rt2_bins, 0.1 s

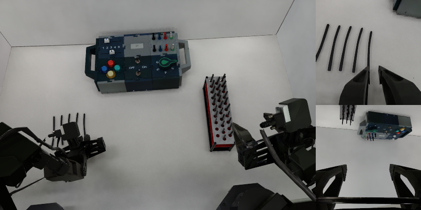R 168 -247 385, 79 22 -57, -23 97 6, 71. L 296 201 46, 73 7 -68, 14 -99 5, 13. Camera -31 -39 931, 43 -2 -90, -9 -100 -2

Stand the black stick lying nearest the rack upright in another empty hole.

0 128 128 128 128 128 128 0 129 129 125 129 128 128 204
